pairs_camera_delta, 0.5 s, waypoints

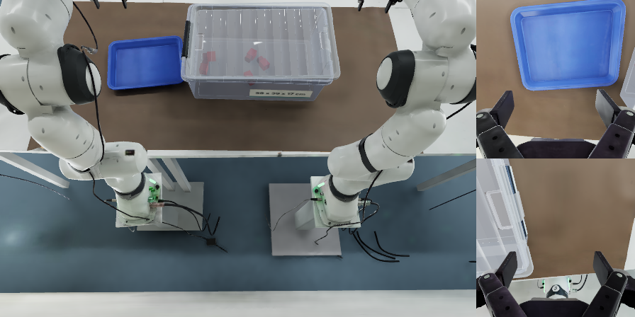R 466 -513 989, -1 47 88, 99 11 -5, 88. L -440 -531 999, -4 36 93, 100 -4 5, 89. Camera 1070, 1 -36 -93

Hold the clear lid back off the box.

R: position x=-56 y=+6 z=+51 rotation rx=+4.6 ry=-1.8 rz=-3.4 grip=-32
